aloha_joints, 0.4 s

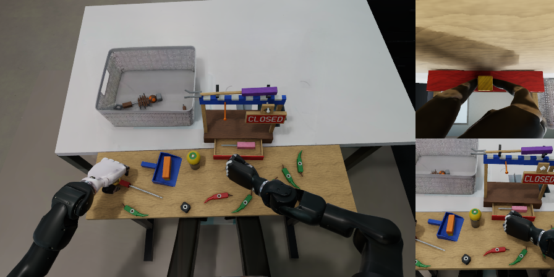R joints -43 -35 69 -4 -105 -2 12, 482 -95 19, 82 -7 -57, 8 100 -1, 18, tips 2 93 166, 2 132 184, -10 96 122, -27 101 119, -48 106 117. L joints -25 50 -22 -11 40 4 -48, 430 292 35, -1 0 -100, 91 -42 -1, 43, tips -5 96 166, -3 155 173, 7 109 114, 24 112 115, 42 111 114. Camera 146 -12 862, 45 2 -89, -4 -100 -4
[-0.434, 0.879, -0.376, -0.192, 0.694, 0.077, -0.839, 0.45, -0.005, 0.096, 0.166, -0.003, 0.155, 0.173, 0.007, 0.109, 0.114, 0.024, 0.112, 0.115, 0.042, 0.111, 0.114, -0.750, -0.619, 1.200, -0.072, -1.838, -0.037, 0.203, 0.19, 0.002, 0.093, 0.166, 0.002, 0.132, 0.184, -0.010, 0.096, 0.122, -0.027, 0.101, 0.119, -0.048, 0.106, 0.117]

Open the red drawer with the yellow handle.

[-0.434, 0.879, -0.376, -0.192, 0.694, 0.077, -0.839, 0.42, -0.005, 0.096, 0.166, -0.003, 0.155, 0.173, 0.007, 0.109, 0.114, 0.024, 0.112, 0.115, 0.042, 0.111, 0.114, -0.722, -0.635, 1.206, -0.143, -1.855, -0.031, 0.243, 0.00, 0.002, 0.093, 0.166, 0.002, 0.132, 0.184, -0.010, 0.096, 0.122, -0.027, 0.101, 0.119, -0.048, 0.106, 0.117]
